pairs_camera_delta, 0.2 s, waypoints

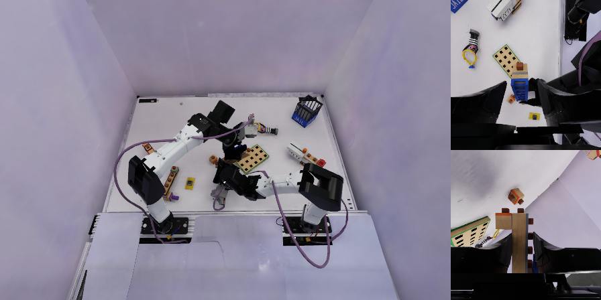R -9 58 947, -49 -31 82, -75 -33 -57, 43. L 60 1 853, 73 36 58, 1 85 -53, 70. Camera 953, -2 -51 -86

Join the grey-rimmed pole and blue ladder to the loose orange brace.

R: position x=-3 y=-2 z=-2 rotation rx=+0.3 ry=-0.6 rz=+0.0 grip=-43 | L: position x=+1 y=-3 z=+0 rotation rx=+1.4 ry=-0.5 rz=-0.5 grip=+1
